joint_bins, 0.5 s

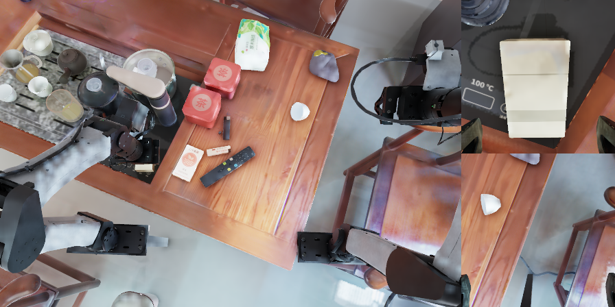R joints -12 77 99 -85 -5 -12, 273 -353 316, 47 -1 -88, 2 -100 2, 98. L joints -18 83 42 -43 -3 -22, 231 246 33, 12 2 -99, 8 -100 -1, 83. Camera -6 -11 819, 31 0 -95, 4 -100 1

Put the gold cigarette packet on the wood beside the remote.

128 128 128 128 128 128 255 129 147 115 160 129 131 183
